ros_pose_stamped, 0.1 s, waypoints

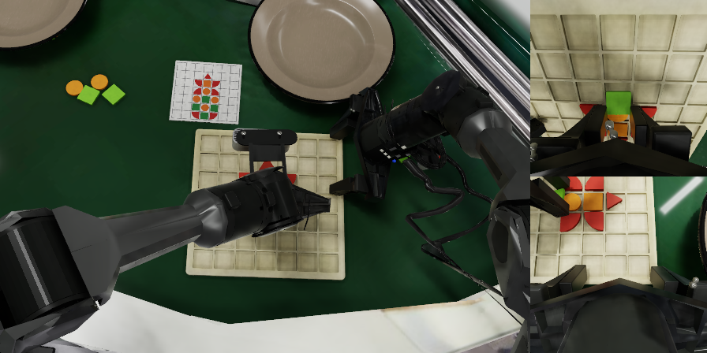R 368 -108 21, -5 51 -86, 100 10 0, 76. L 283 -11 24, 31 -2 -95, -10 99 -6, 24. Camera -7 -1 865, 37 0 -93, 12 -99 5
right_pose: {position: {x: 0.3684, y: -0.1078, z: 0.0208}, orientation: {x: -0.648, y: -0.714, z: -0.178, w: 0.198}}
right_gripper: {position: 0.0761}
left_pose: {position: {x: 0.2827, y: -0.0113, z: 0.0236}, orientation: {x: -0.053, y: 0.986, z: -0.020, w: 0.158}}
left_gripper: {position: 0.0238}

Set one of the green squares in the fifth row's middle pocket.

right_pose: {position: {x: 0.3598, y: -0.1107, z: 0.0051}, orientation: {x: -0.655, y: -0.711, z: -0.156, w: 0.204}}
right_gripper: {position: 0.0759}
left_pose: {position: {x: 0.2725, y: -0.0008, z: 0.0149}, orientation: {x: -0.050, y: 0.988, z: -0.001, w: 0.146}}
left_gripper: {position: 0.0112}
